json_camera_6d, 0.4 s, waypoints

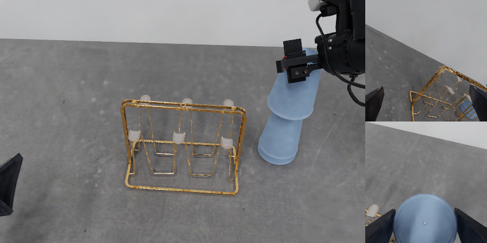R 200 -102 573, -21 -10 97, 96 -19 19, 60. L -255 65 479, 33 -62 71, 79 -23 -57, 88. Camera 604, 0 -69 -72
{"right": {"position": [0.200, -0.102, 0.573], "rotation": [-0.164, -0.977, -0.134, 0.964, -0.188, 0.186], "gripper": 0.060}, "left": {"position": [-0.255, 0.065, 0.479], "rotation": [-0.515, -0.750, -0.414, 0.790, -0.228, -0.569], "gripper": 0.088}}

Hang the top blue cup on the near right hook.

{"right": {"position": [0.105, -0.076, 0.490], "rotation": [-0.237, -0.961, -0.143, 0.927, -0.268, 0.264], "gripper": 0.030}, "left": {"position": [-0.255, 0.065, 0.479], "rotation": [-0.515, -0.750, -0.415, 0.790, -0.228, -0.569], "gripper": 0.088}}
